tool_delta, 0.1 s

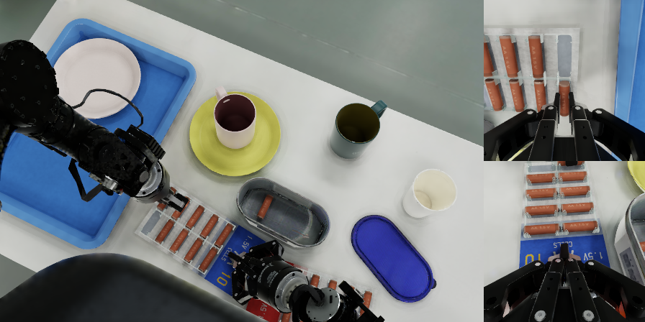R -12 983 148, -58 69 44, 60 0 80, 0. L -146 976 263, 11 99 4, -84 7 54, 13. Camera 1000, 0 95 33, 100 0 0

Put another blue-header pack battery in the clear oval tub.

R490499499500497500501 L491493459500500500487
